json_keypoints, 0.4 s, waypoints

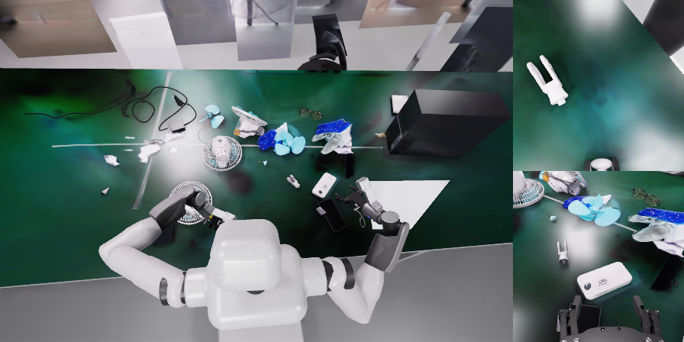R 368 -422 161, 76 33 -57, 40 -91 1, 70. L 304 148 14, -18 -29 -94, -86 51 0, 28. Camera -81 -2 1266, 47 -3 -88, -8 -100 -1
{"right": {"points": [277.5, -461.2, 228.7, 349.9, -380.6, 160.2, 386.4, -463.3, 161.1]}, "left": {"points": [325.4, 183.0, 127.3, 283.3, 160.7, 14.5, 324.9, 135.7, 14.3]}}

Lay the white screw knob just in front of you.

{"left": {"points": [325.7, 172.0, 179.4, 295.2, 141.4, 66.9, 312.9, 130.8, 66.9]}}
